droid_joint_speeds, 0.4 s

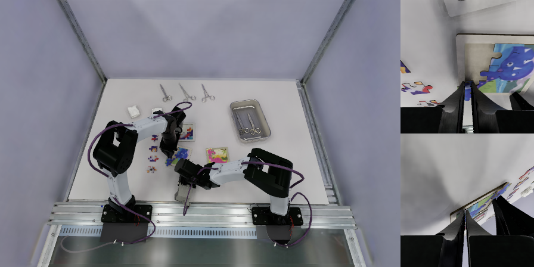R joints 70 108 53 0 10 -104, 204 86 14, 35 49 -80, 5 84 54, 0. L joints -30 107 69 -49 -1 -18, 263 151 19, 5 0 -100, -20 -98 -1, 7. Camera -176 0 942, 52 1 -86, 2 -100 0

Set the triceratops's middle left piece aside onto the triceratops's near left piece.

[0.00, 0.00, 0.00, 0.00, 0.00, 0.00, 1.00, 0.00, 0.00, 0.00, 0.00, 0.00, 0.00, 1.00]
